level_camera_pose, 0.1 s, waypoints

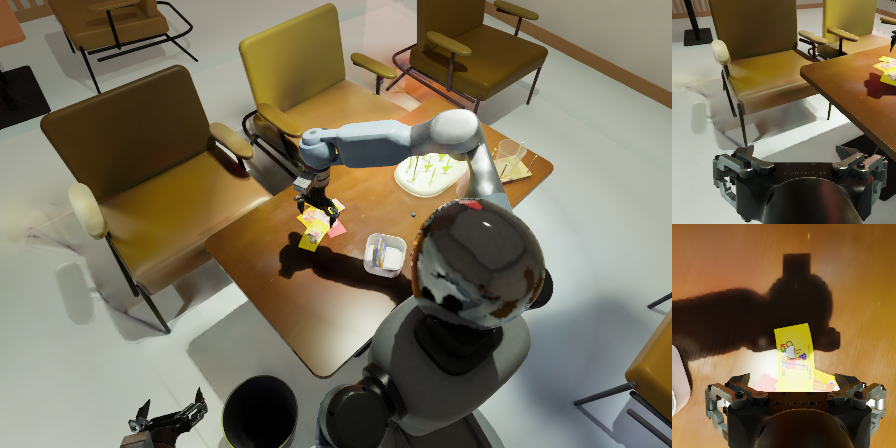R -50 1016 786, -3 100 -3, -86 -1 50, 103. L -339 929 245, -19 59 78, 97 -2 25, 103. Camera 1098, 1 79 61, 100 -1 0
R487754446497600497414499550103 L415732311481559578597498525103

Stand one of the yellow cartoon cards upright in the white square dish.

R485754446499600500411500546103
